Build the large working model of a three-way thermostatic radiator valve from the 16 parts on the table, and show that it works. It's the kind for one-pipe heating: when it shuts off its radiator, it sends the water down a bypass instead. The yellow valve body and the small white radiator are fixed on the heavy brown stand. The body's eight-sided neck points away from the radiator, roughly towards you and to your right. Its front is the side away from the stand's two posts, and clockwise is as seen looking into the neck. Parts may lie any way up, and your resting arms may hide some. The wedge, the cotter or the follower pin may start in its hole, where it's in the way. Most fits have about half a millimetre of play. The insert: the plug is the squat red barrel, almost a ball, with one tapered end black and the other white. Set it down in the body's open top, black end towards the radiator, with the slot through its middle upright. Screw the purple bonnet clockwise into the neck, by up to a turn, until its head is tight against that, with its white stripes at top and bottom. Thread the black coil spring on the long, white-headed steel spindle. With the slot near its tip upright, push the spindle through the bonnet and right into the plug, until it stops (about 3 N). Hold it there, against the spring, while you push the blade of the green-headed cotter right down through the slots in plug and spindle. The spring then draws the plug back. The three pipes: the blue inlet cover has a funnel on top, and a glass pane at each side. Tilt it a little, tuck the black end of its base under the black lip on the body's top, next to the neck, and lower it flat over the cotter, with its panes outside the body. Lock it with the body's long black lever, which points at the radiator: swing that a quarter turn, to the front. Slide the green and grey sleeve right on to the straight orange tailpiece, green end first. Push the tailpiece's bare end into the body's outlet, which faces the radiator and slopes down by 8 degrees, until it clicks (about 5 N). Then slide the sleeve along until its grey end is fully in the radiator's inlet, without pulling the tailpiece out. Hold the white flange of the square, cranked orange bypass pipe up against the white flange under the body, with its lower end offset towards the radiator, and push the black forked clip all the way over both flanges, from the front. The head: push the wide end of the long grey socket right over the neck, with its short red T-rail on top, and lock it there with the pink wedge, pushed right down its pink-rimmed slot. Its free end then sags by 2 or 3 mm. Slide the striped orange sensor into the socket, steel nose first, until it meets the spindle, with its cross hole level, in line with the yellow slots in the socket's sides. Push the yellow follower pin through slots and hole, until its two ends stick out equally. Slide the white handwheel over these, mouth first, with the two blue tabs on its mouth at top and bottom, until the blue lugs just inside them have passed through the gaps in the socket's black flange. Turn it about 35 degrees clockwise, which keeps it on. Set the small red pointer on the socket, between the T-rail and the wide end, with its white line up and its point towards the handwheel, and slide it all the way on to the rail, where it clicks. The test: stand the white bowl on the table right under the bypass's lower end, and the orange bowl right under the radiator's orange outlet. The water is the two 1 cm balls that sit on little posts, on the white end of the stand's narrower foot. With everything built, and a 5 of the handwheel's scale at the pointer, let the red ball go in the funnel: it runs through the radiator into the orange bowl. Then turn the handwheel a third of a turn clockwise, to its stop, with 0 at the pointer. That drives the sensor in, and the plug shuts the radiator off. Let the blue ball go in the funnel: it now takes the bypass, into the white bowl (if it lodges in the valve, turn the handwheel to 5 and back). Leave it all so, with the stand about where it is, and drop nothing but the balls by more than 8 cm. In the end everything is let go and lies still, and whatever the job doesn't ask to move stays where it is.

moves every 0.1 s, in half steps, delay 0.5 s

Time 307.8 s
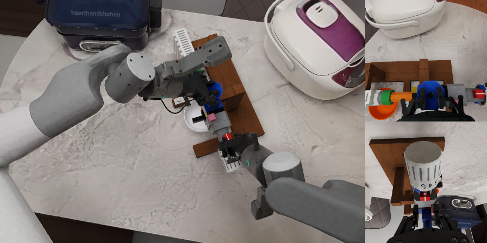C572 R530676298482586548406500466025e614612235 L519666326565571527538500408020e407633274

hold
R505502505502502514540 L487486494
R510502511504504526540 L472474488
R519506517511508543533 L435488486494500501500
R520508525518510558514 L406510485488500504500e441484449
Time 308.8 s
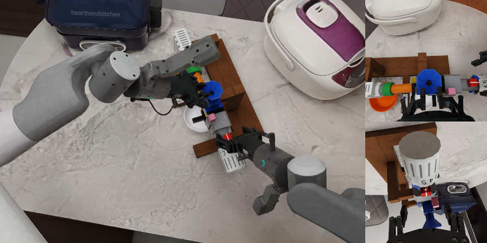C572 R531675303460572557409475467068e622622222 L508665323565573523537496407020e401632269

R522522474521510551500 L494608535496502511500
R536526458518514550500 L507608541498504512500
R546532444516514548500 L513606544498504514500
R559546426514520538500 L524602547500504514500
R569558414513524528500 L528600550502504514500
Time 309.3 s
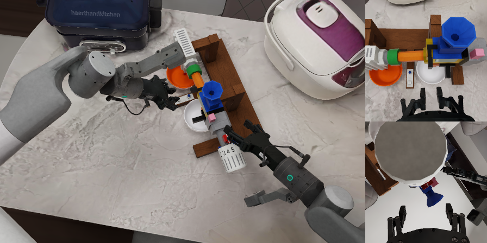C572 R534675306439529574427443462069e628635201 L494684329559579519539493408020e396633265

R534568411499524520500 L530578538502504510500e560538535
R501574419490524516500 L529554526499502506500e549534524
R471550444490514512500 L518526513
R462536468489508506500e493548521 L509510503
R463518486494506503500e492546501
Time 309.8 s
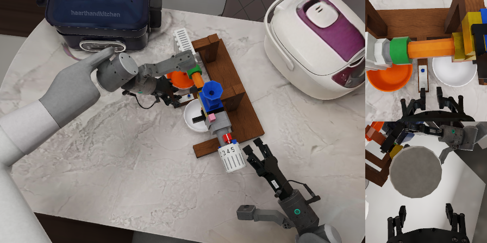C572 R545678293446487583449426456069e628638197 L496710341550585518536499407020e407639274

R468518489492506503500
R470514493494504501500
R475510494496504501500
R487506496
R496502499
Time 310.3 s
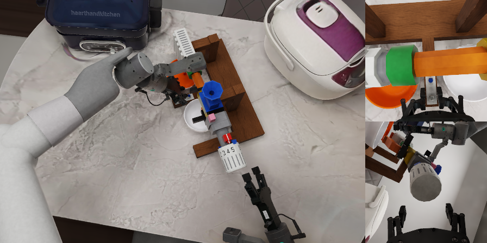C572 R543690279461485591450420466069e627647204 L500719346547587518535500406020e416644279

hold
hold
hold
R495500517496502501500 L511514502
R489500530494504499500 L515524504
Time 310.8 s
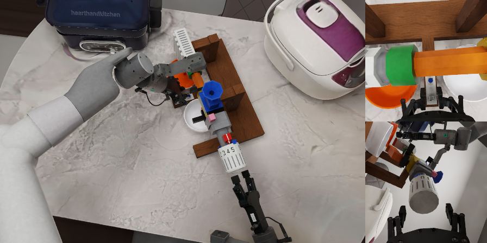C572 R538692278464488593450419470069e625655203 L500719346547587518535500406020e416644279

R485492533 L516528501
R488492528498500498500e495514495 L511524502
R492496524e496514488 L509520503
R497498517498502500500 L507516503
R497500509 L504510501
R495500509500500500493 L502510500500500502495
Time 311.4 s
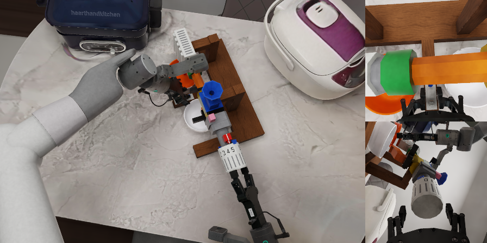C572 R537693282466491594449418474069e625657204 L503722346547586518535500406020e418645280

R496500511500500500493 L502510502500500502495
R496498513500500500495e496512490 L504510499
R498500512e496512487 L504510499
R497502509 L504510501
R499502504500500498460 L502506502500500500484
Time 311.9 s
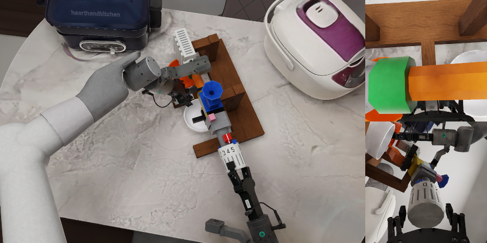C572 R535692286467493594449418476068e624659204 L505725347547586518535500406019e421647281

R498500502500500498460 L500504500500500500484
R500500502500500500460 L498502500500500500492
R500500502500500500460 L498502500500500500492
R500500500500500500460 L498502500500500500492
hold
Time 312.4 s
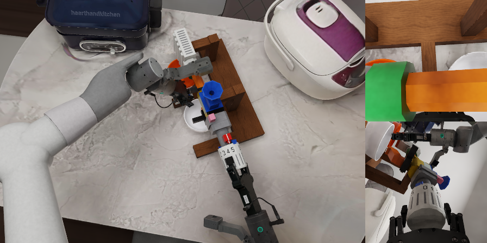C572 R534692289467493594448418476057e623661203 L506727347547587518535500406009e422648281

hold
hold
hold
R500500500497500507490 L498496498
R500500500496500515490 L495490497
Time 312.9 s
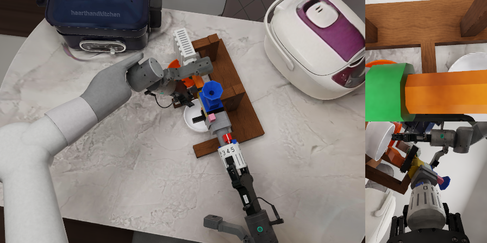C572 R534692289467494594448418476057e623661203 L506727347547586518535500406009e422648281

R500500502490500528490 L493476497
R500502500488498536490 L491464497
R500502500485498543490e496510474 L479428493502502498492
R500500500483498545490e495512470 L467400487501506496492
R502502498480498554490 L474382490504512489492
R500502500479498558490 L486378488504518485492e458466479
R500502500479498560490 L494376489505524481492e467474481
R500500500478496564490 L502376489506528475492
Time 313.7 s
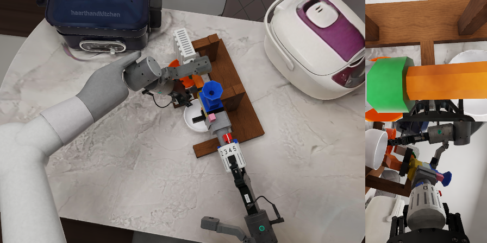C572 R534692289467493594472405484057e623662201 L503721345547587517534500406009e418645280

R500500498476496567490 L508378485507524479492
R500500498476498565490 L509382482505516483492
R500500500478498564490 L532380472504512487492
R500500500478498564490 L547382466504508489492
R500500500478498564490 L571410454505506493492e513492508
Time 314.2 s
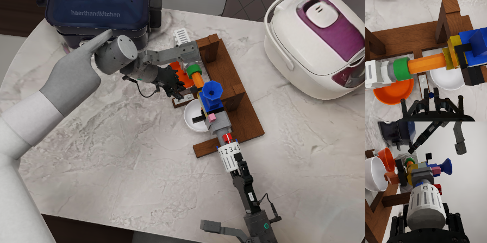C572 R534693289468494595526404503057e622664196 L500692340561579508515498401009e409636276

R500500500478498564490e495510481 L585442448505506495492e523506515
R500500500478496564490e493510481 L575488449501506496492
R500500500478498564490 L552518459
R500500500482498550490 L526520475
R500498500487498534490 L512504488
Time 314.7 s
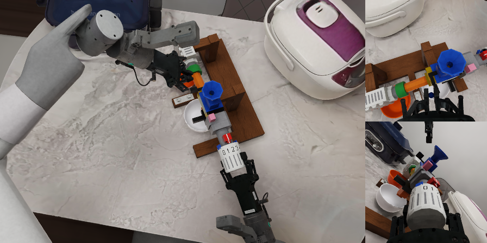C572 R533693289468496595575438523057e621665193 L508666334569572505507500400009e408630275

R500498502490500528490 L504496497
R500498502492500526490 L502496498
R500498500492500524490 L502496498
R500498500493500519490 L502496498
R502500502496500511490 L502496498
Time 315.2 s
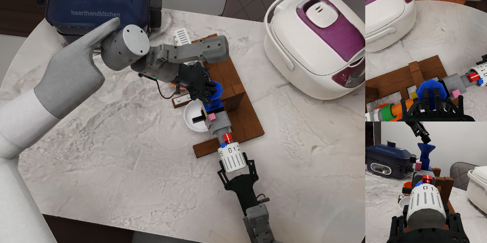C572 R533693289468497595594486532057e621666191 L519667326570571504505501400009e411633277

hold
hold
hold
hold
R502498502500502502514 L500500500500502500514
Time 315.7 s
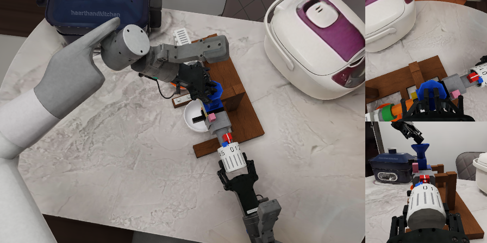C572 R532693289467497594594504533057e620667191 L519667326570571504505501400009e411633277

R502498502500502502513 L500500500500502500513
R502498502500500500512 L500500502500500500511
R498504498
R498502498
hold
hold
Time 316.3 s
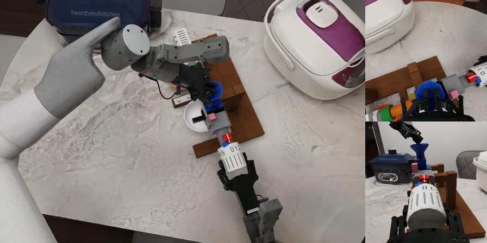C572 R533693289468497595594506532062e620667191 L519666326571571503504500400014e411633277

hold
hold
hold
hold
R504500485504500501500 L490490500
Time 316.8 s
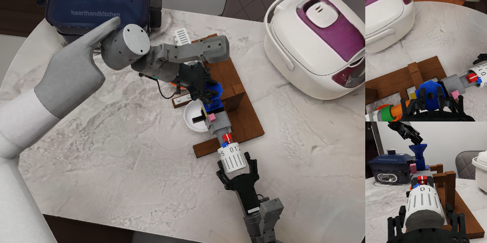C572 R533693289468497595595505532069e620666191 L519666326571571503504500400020e411633277

R509500470507500503500 L478478500
R518510450507500503500 L462458502
R524510437511498504500 L452442502
R523508440 L450432502502498500540
R520506448 L452430504502498500540
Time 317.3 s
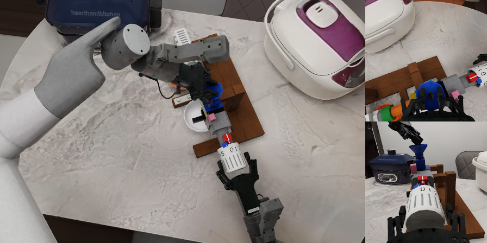C572 R533691288467495594594505533069e621665190 L519666325571571502503500400020e410632276

R512498464 L462446504502498500539
R508500474 L472460505502498500520
R504500487 L484482503500498500509
R503502495 L492494503
L496500503
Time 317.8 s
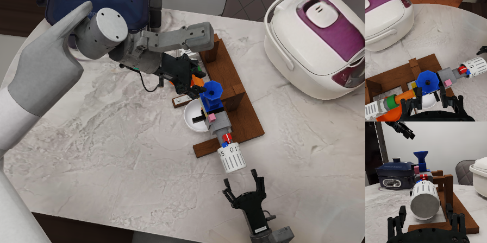C572 R538691275467487593594505534069e623660187 L509652325571571502503500400050e407627273

hold
hold
hold
hold
hold
